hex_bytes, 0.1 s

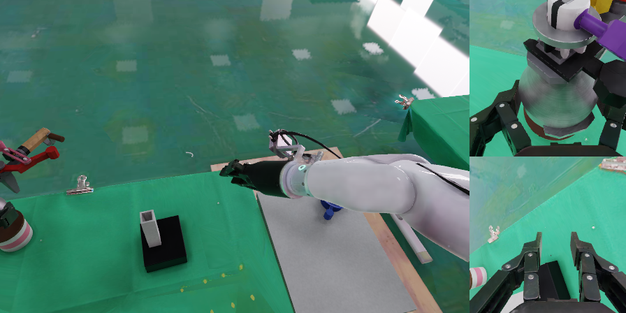R 31 583 441, -48 70 54, 77 62 -12, 34. L -525 637 343, -38 56 73, 88 -2 47, 80. Camera 763, 6 75 65, 100 -7 0

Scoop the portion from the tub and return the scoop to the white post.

800800800800800800A608008008008008008004FA
